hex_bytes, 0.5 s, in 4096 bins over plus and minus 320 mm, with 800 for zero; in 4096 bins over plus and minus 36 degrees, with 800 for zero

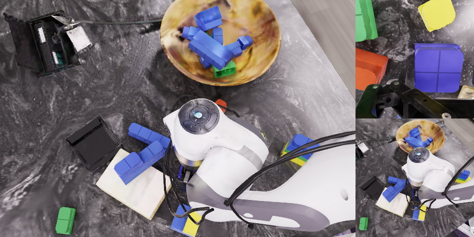R 36 893 231, 0 100 0, -29 0 -96, 88. Camera 930, 0 92 38, 100 0 0

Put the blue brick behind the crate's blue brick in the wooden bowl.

80180280B7FB7FB804B66
